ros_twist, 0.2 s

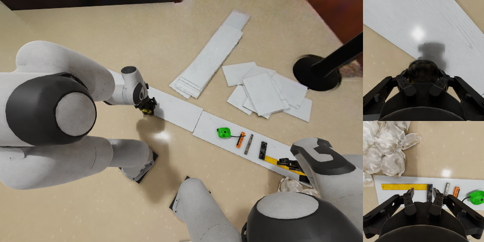R 395 -516 165, 1 0 -100, -18 98 0, 55. L 284 353 78, -10 -8 -99, 69 -72 -2, 80. Camera 113 -41 830, 28 18 -94, 54 -84 0

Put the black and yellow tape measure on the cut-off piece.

right_twist: {linear: {x: 0.000, y: 0.000, z: 0.000}, angular: {x: 0.00, y: 0.00, z: 0.00}}
right_gripper: {position: 0.055}
left_twist: {linear: {x: 0.099, y: -0.262, z: 0.001}, angular: {x: 0.00, y: 0.00, z: 0.02}}
left_gripper: {position: 0.040}
